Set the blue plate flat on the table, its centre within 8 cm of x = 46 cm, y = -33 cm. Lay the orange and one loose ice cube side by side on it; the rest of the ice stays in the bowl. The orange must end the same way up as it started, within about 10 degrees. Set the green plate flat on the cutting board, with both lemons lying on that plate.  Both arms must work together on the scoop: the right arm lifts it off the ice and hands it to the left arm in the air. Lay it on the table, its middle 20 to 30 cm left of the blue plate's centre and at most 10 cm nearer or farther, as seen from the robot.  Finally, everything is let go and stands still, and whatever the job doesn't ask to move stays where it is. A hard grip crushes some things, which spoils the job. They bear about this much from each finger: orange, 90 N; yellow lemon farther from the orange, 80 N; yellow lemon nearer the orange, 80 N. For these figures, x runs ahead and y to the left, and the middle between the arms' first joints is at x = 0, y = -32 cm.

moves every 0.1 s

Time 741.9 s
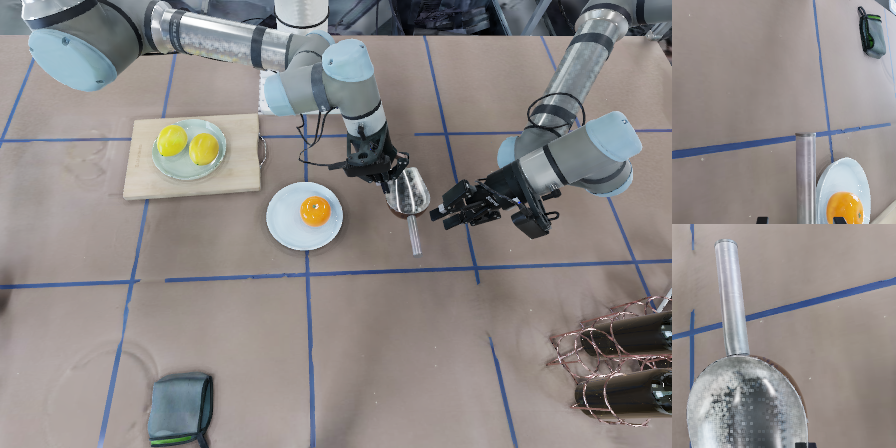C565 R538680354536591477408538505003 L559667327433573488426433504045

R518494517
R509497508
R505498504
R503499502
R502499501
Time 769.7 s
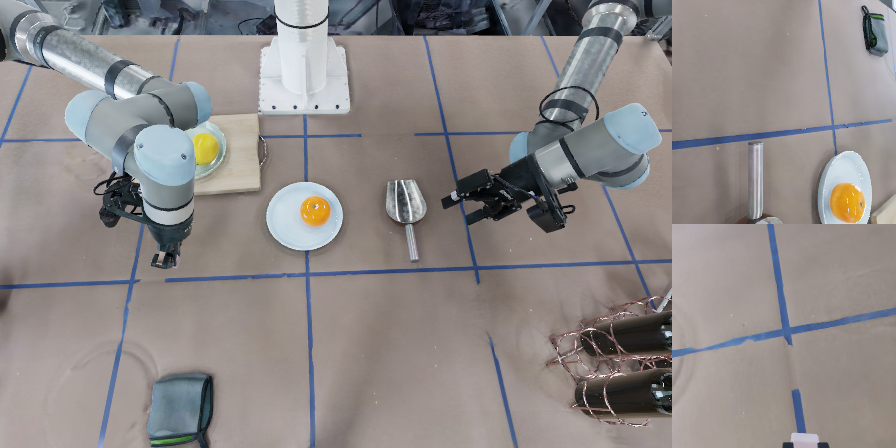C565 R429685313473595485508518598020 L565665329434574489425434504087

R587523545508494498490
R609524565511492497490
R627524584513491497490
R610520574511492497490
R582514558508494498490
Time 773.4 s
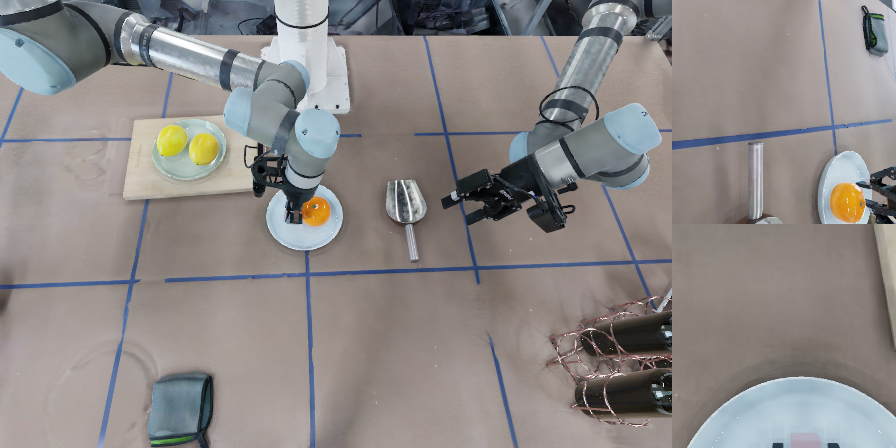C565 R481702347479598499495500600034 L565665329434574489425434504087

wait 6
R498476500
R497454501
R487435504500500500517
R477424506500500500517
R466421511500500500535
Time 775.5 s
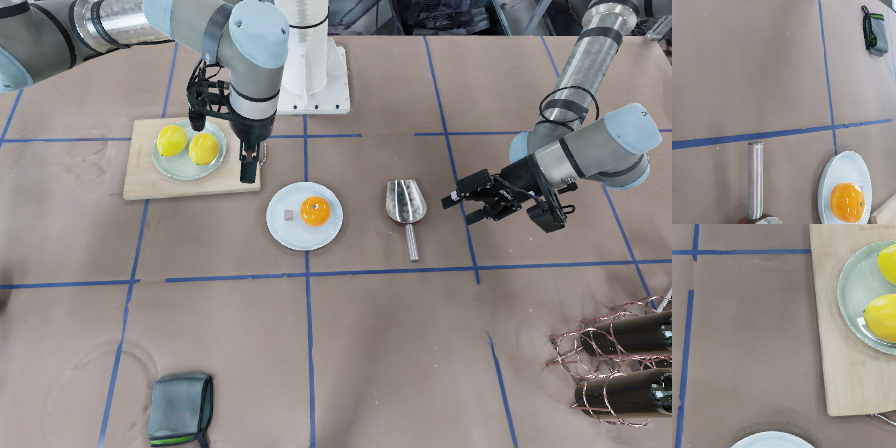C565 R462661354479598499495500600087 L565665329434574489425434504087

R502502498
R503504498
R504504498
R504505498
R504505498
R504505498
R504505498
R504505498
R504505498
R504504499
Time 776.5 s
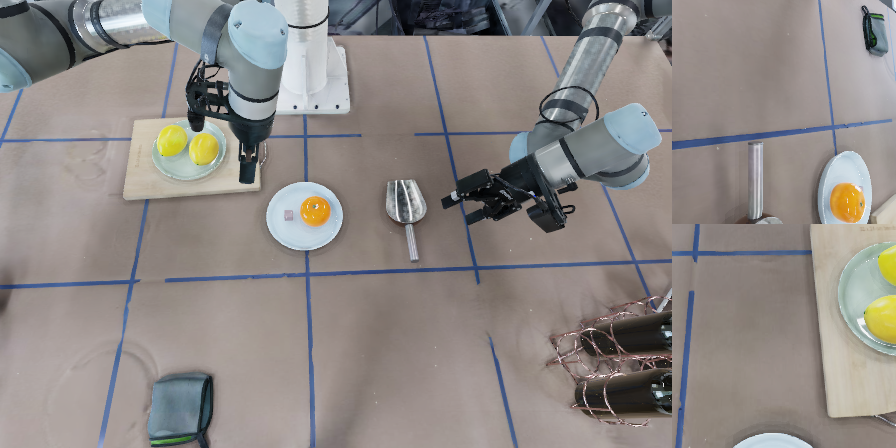C565 R462662354479598499495500600087 L565665329434574489425434504087

R504502499
R503501500
R502500501
hold
hold
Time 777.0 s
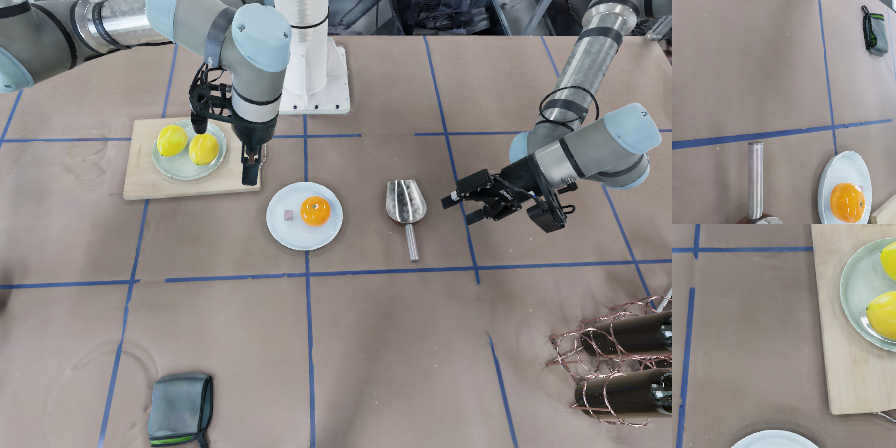C565 R463662354479598499495500600087 L565665329434574489425434504087

hold
hold
hold
hold
hold
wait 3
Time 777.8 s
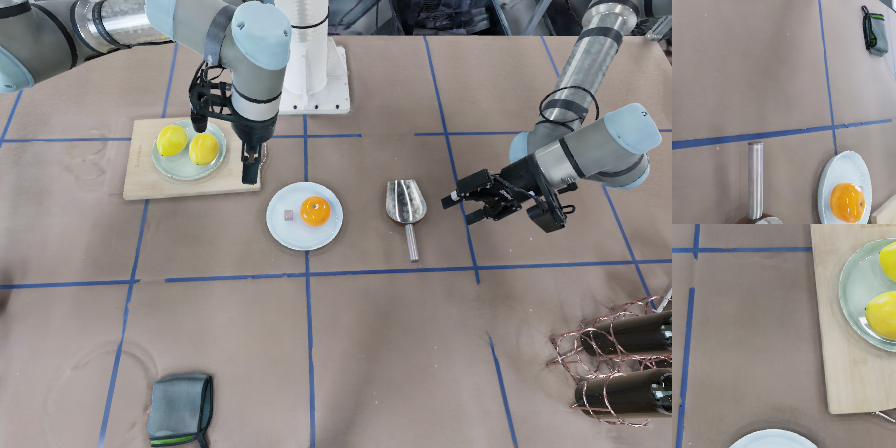C565 R463662354479598499495500600087 L565665329434574489425434504087

hold
hold
hold
hold
hold
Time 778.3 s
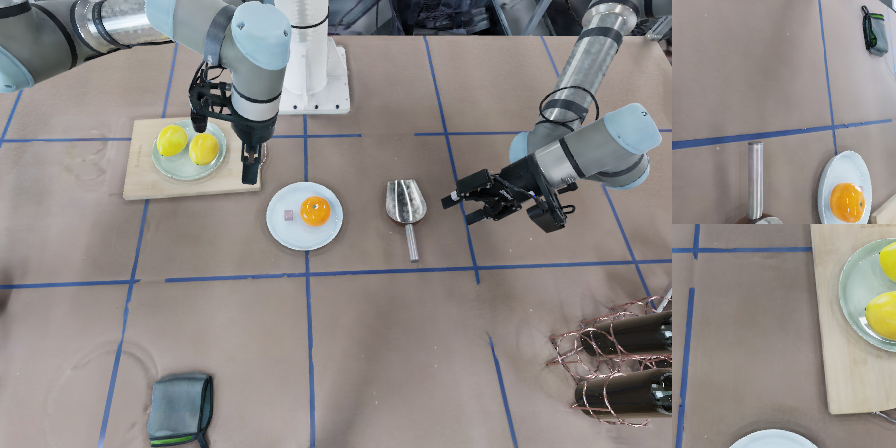C565 R463662354479598499495500600087 L565665329434574489425434504087

hold
hold
hold
hold
hold
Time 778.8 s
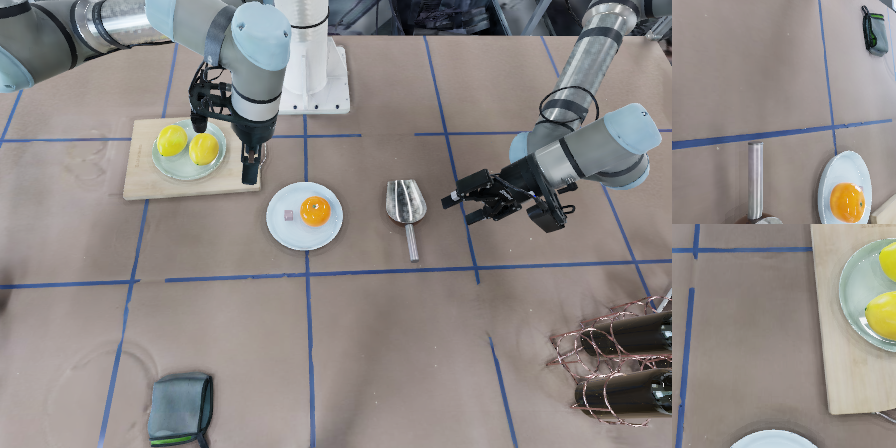C565 R463662354479598499495500600087 L565665329434574489425434504087

done
